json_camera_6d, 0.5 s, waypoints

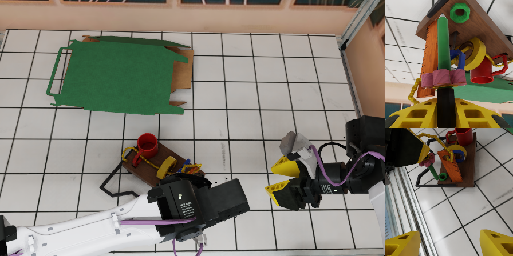R 165 104 662, -80 12 59, 39 -64 66, 50. L -19 114 702, -7 -18 98, -99 14 -4, 13. Camera 859, 5 -44 -90
{"right": {"position": [0.165, 0.104, 0.662], "rotation": [-0.461, -0.756, -0.465, 0.394, -0.644, 0.656], "gripper": 0.050}, "left": {"position": [-0.019, 0.114, 0.702], "rotation": [0.128, 0.974, 0.187, -0.990, 0.138, -0.041], "gripper": 0.013}}

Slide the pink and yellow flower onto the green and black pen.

{"right": {"position": [0.164, 0.105, 0.661], "rotation": [-0.460, -0.758, -0.462, 0.398, -0.642, 0.655], "gripper": 0.050}, "left": {"position": [-0.025, 0.111, 0.718], "rotation": [0.072, 0.966, 0.250, -0.988, 0.104, -0.115], "gripper": 0.000}}
